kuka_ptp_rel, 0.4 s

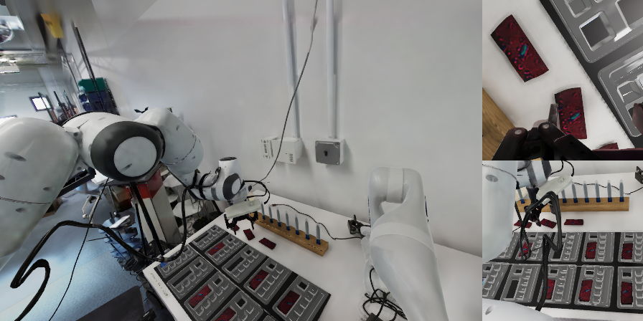R joints 5 48 16 -97 -21 144 -34, 633 223 59, 3 -1 -100, -92 39 -3, 76. Camera 290 -402 644, 50 80 -34, 81 -57 -16

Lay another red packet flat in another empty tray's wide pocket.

PTP_REL {A1 0.65, A2 4.75, A3 0.01, A4 5.14, A5 -1.18, A6 -0.66, A7 -2.64}
GRIP(75.9)
